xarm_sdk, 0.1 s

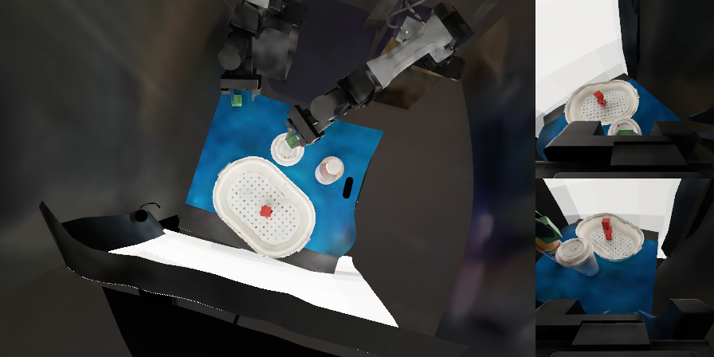R 326 -232 109, 69 23 -68, 31 -95 -1, 51. L 414 -58 186, 67 -50 -55, -59 -80 1, 25. Camera 660 -36 1505, -10 -4 -99, -34 94 0
right.set_servo_cartesian([326.1, -231.5, 109.1, -179.4, -47.0, 17.5])
right.set_gripper_position(586)
left.set_servo_cartesian([413.6, -57.8, 186.5, 179.2, -56.4, -35.7])
left.set_gripper_position(283)

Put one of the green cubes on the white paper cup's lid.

right.set_servo_cartesian([282.5, -241.8, 88.0, -179.3, -43.3, 20.2])
right.set_gripper_position(589)
left.set_servo_cartesian([420.8, -66.8, 173.9, 179.4, -55.5, -34.8])
left.set_gripper_position(58)
